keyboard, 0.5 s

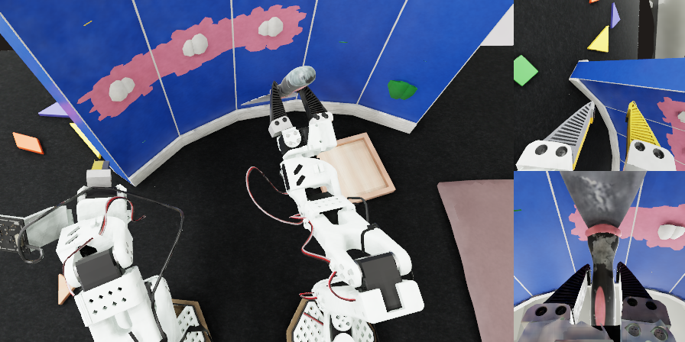R 45 365 286, -22 -29 93, -97 0 -23, 21. L -180 409 175, -31 62 72, 9 -74 67, 28. Camera 573, 2 91 42, 100 -2 0

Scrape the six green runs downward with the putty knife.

R> d60 r12 w9 i1 e12 x21 L> x1
